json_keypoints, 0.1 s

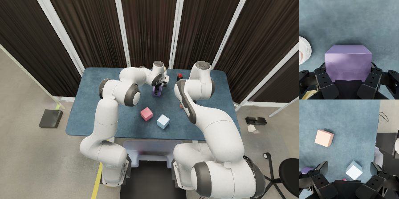R 337 -240 320, 0 -1 -100, -100 -3 0, 85. L 596 -35 43, -1 1 -100, -98 18 1, 67. Camera -195 -17 1216, 51 3 -86, 4 -100 -2
{"right": {"points": [336.9, -238.6, 439.6, 389.0, -238.7, 319.5, 284.1, -241.8, 319.8]}, "left": {"points": [597.3, -36.5, 163.4, 552.9, -27.4, 44.1, 638.8, -43.4, 42.8]}}

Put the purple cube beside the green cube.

{"right": {"points": [337.4, -238.5, 439.4, 389.4, -238.7, 319.2, 284.4, -241.7, 319.6]}, "left": {"points": [597.1, -36.4, 163.5, 573.3, -31.9, 43.6, 619.9, -40.6, 43.4]}}
